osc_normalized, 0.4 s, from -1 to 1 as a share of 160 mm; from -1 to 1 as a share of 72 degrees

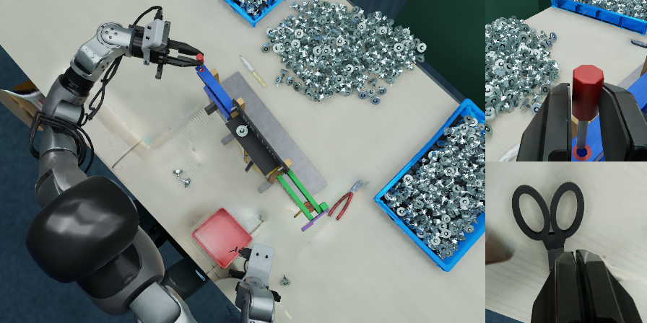R 140 -243 49, 13 1 -99, 49 -87 6, 0. L 371 179 244, 60 -77 -21, -79 -61 -2, 13. Camera 201 -133 1013, 11 12 -99, 72 -69 0

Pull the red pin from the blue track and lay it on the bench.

[0.169, 0.080, 0.058, 0.050, -0.203, -0.061, 1.00, -0.008, 0.009, 0.046, 0.114, 0.119, 0.034, 1.00]
